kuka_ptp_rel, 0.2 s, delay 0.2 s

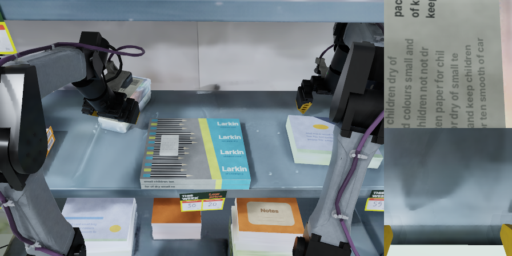R joints -18 117 112 -79 -2 -13, 394 -355 30, 11 1 -99, -10 -100 -2, 93. L joints -4 89 71 -45 7 12, 373 187 26, 44 -15 -89, -31 -95 1, 74. Camera -246 4 510, 76 -1 -65, -1 -100 1

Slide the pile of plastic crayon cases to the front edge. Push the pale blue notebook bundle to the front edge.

R: PTP_REL {A1 -0.16, A2 -1.55, A3 -3.33, A4 0.84, A5 0.36, A6 -1.67}
L: PTP_REL {A1 -1.72, A2 -6.79, A3 -5.76, A4 -0.60, A5 -2.55, A6 -5.17}
L: GRIP(33.7)
